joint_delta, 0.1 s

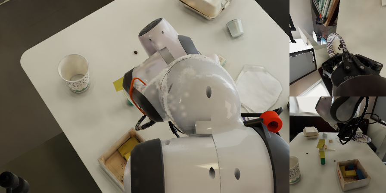R joints 3 27 2 -117 -35 105 65, 449 -92 113, -44 -59 -68, 43 52 -73, 10. Camera 119 95 1125, 37 2 -93, 5 -100 0

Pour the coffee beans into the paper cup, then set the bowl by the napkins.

R529446527476509464479499
